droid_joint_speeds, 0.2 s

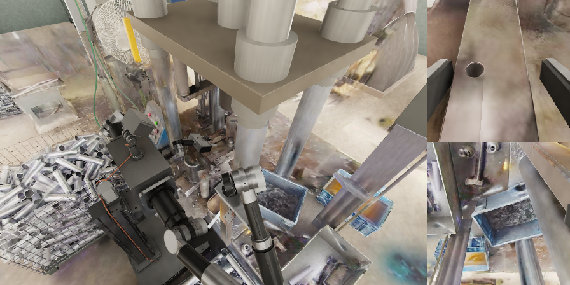R joints 59 22 16 -110 134 131 -118, 179 -488 547, 29 1 -96, -1 100 1, 82. L joints 59 104 132 110 -153 94 -31, 494 93 218, 86 -3 -50, -4 -100 0, 52. Camera -87 -676 1238, 42 54 -73, 79 -61 0

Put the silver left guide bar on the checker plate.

[0.00, 0.00, 0.00, 0.00, 0.00, 0.00, 0.00, 0.00, -0.01, 0.02, -0.01, -0.01, 0.00, 0.03, 0.02, 0.36]
